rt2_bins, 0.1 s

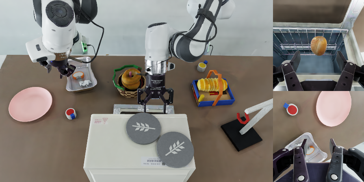R 499 -327 250, -21 -32 -92, -25 -90 36, 47. L 616 65 142, 59 1 -81, -1 100 1, 76. Camera 1059 -40 887, -59 4 -80, 2 100 3

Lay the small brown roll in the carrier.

0 128 128 128 128 128 128 117 134 128 121 127 128 126 36
